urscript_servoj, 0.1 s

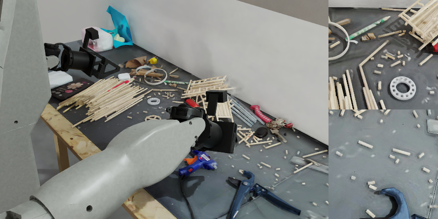R joints 24 -27 -4 122 -3 -40 19, 468 -296 146, 78 19 -59, 38 -90 22, 45. L joints -31 4 2 -126 5 26 0, 450 233 163, 94 -2 -34, -2 -100 1, 89. Camera -136 -877 703, 51 70 -49, 81 -59 0
servoj([0.4182, -0.4763, -0.0731, 2.1362, -0.0526, -0.6936, 0.3232]) # right
rq_move(128) # right
servoj([-0.5390, 0.0615, 0.0372, -2.2037, 0.0837, 0.4486, -0.0029]) # left
rq_move(1) # left

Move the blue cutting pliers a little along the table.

servoj([0.3522, -0.6598, -0.0308, 2.0835, -0.0409, -0.7305, 0.4636]) # right
rq_move(126) # right
servoj([-0.5389, 0.0628, 0.0406, -2.2080, 0.0860, 0.4533, -0.0012]) # left
rq_move(2) # left
